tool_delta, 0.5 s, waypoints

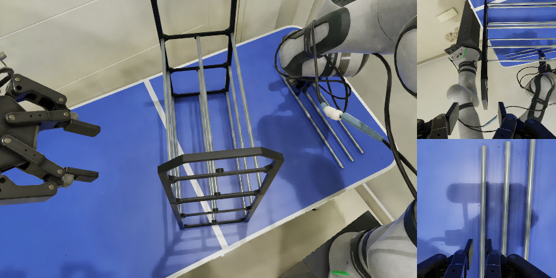R 281 865 563, -3 100 1, 91 2 42, 22. L -141 368 152, 75 66 6, -9 1 100, 57. Camera 918, 0 91 42, 100 0 0

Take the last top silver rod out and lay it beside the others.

R496498365499498501499 L500500500500500500499
